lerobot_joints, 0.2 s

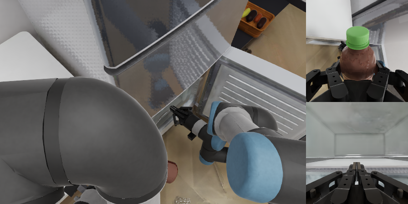R joints -234 54 35 -244 -39 160, 519 -416 -423, 96 -2 -27, 2 100 0, 1. L joints -222 -28 142 -256 -113 -55, 363 -24 65, 27 -77 -58, -9 -62 78, 60. Camera 187 59 757, 33 -33 -89, -71 -71 0
{"right_j1.pos": -234.4, "right_j2.pos": 54.2, "right_j3.pos": 34.8, "right_j4.pos": -244.4, "right_j5.pos": -39.4, "right_j6.pos": 160.4, "right_grip.pos": 1, "left_j1.pos": -221.8, "left_j2.pos": -27.9, "left_j3.pos": 142.2, "left_j4.pos": -255.6, "left_j5.pos": -113.1, "left_j6.pos": -55.3, "left_grip.pos": 71}

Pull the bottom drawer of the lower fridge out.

{"right_j1.pos": -231.8, "right_j2.pos": 55.2, "right_j3.pos": 30.3, "right_j4.pos": -242.1, "right_j5.pos": -41.8, "right_j6.pos": 162.1, "right_grip.pos": 0, "left_j1.pos": -223.5, "left_j2.pos": -24.7, "left_j3.pos": 140.4, "left_j4.pos": -257.6, "left_j5.pos": -113.8, "left_j6.pos": -61.3, "left_grip.pos": 24}
